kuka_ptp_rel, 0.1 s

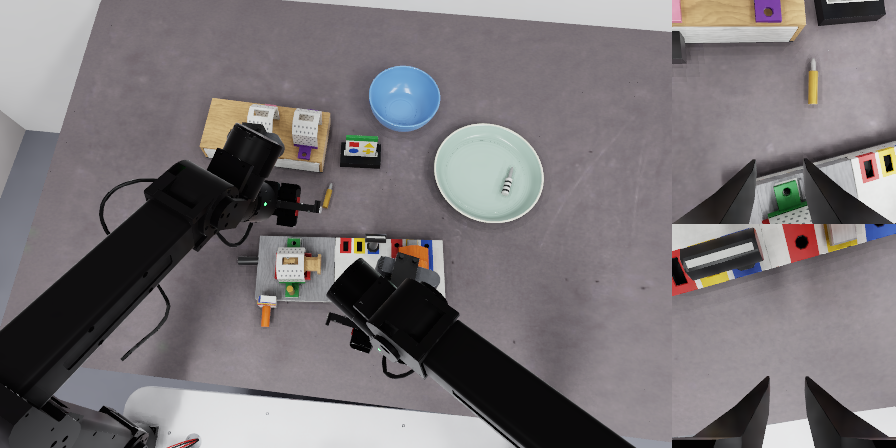R joints 52 98 76 -68 1 63, 188 -64 84, -1 0 -100, -19 -98 0, 22. L joints -26 103 83 -46 3 -21, 380 114 113, 34 -22 -91, -12 -97 19, 28. Camera 144 5 763, 31 3 -95, 9 -100 0

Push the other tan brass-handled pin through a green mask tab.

R: PTP_REL {A1 0.00, A2 -0.10, A3 -0.06, A4 0.07, A5 0.00, A6 -0.02}
R: GRIP(21.9)
L: PTP_REL {A1 -1.25, A2 1.48, A3 0.67, A4 1.28, A5 -1.80, A6 -0.76}
L: GRIP(28.3)
